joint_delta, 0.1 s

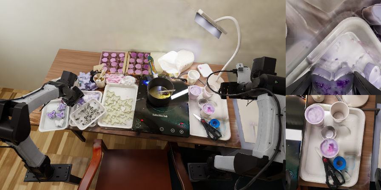R joints -13 77 98 -83 -6 -11, 278 -445 301, 47 -1 -88, -2 -100 0, 98. L joints -13 105 69 -36 -1 -58, 388 309 48, 32 -6 -95, 66 -70 27, 47. Camera -119 -38 916, 53 -3 -85, -1 -100 3

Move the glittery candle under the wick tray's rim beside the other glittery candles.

L523419498478508553490
